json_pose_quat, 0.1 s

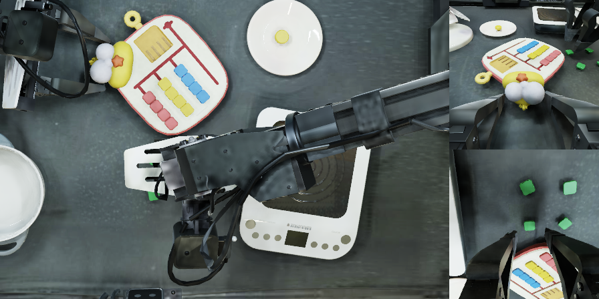R -126 -55 32, 0 0 -100, -2 100 0, 31. L -10 58 18, -14 -87 -47, -99 14 5, 51. Camera -114 -1 884, 0 -11 -99, 0 -99 11
{"right": {"position": [-0.126, -0.055, 0.032], "rotation": [0.001, -0.010, 1.000, -0.001], "gripper": 0.031}, "left": {"position": [-0.010, 0.058, 0.018], "rotation": [0.400, 0.572, -0.639, 0.322], "gripper": 0.051}}

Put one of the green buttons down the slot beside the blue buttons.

{"right": {"position": [-0.127, -0.055, 0.020], "rotation": [0.002, -0.011, 1.000, -0.002]}, "left": {"rotation": [0.401, 0.572, -0.639, 0.322], "gripper": 0.014}}
